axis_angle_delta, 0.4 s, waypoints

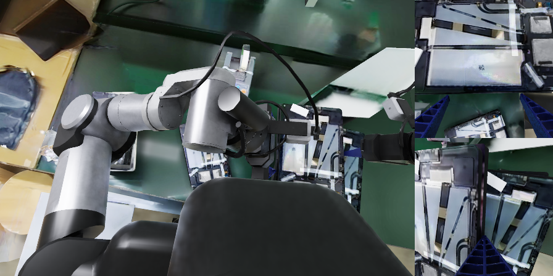R 259 -301 327, 16 36 -92, 4 -93 -36, 0. L 258 -129 325, -2 -61 -79, -100 4 0, 103. Camera 134 27 895, 24 2 -97, 7 -100 0

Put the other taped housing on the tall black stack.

right position: -1.0 -0.9 -0.6; rotation: 0.83 0.05 -0.55 2.2
left position: -0.5 -3.1 0.1; rotation: -0.86 0.01 -0.51 3.5; gripper: 10.3
